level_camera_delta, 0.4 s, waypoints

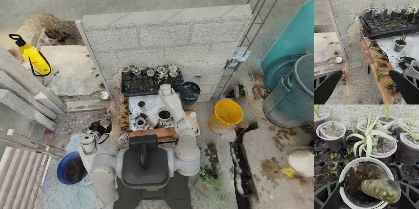R 31 1189 862, -9 65 76, 99 0 12, 61. L -390 1121 477, 15 57 81, 98 0 -18, 82. Camera 1328, -1 87 49, 100 1 0

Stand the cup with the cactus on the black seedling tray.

R500510502500500500488
